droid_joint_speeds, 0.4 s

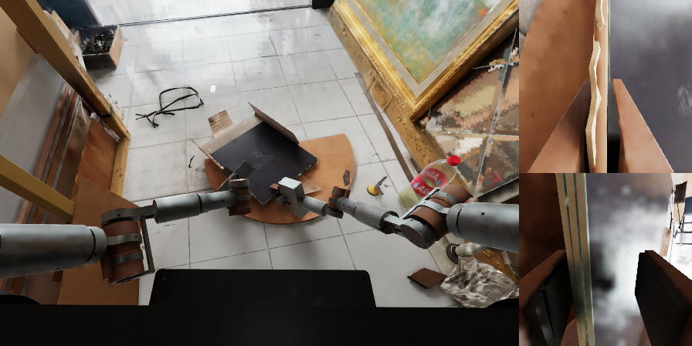R joints -61 93 64 -12 -38 -28 -44, 632 -53 57, 57 65 -50, 43 29 86, 32. L joints -113 -107 147 -39 26 65 -132, 653 114 120, 54 17 -83, 68 -67 30, 2. Torso joints 26. Base. Camera 154 -1 966, 53 1 -85, 1 -100 -1

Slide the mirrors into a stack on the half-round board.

[0.00, 0.01, 0.11, 0.00, -0.12, 0.00, 0.02, 0.53, 0.01, 0.01, 0.00, -0.06, -0.01, 0.04, 0.03, 1.00, -0.007, 0.000, 0.000, 0.002]
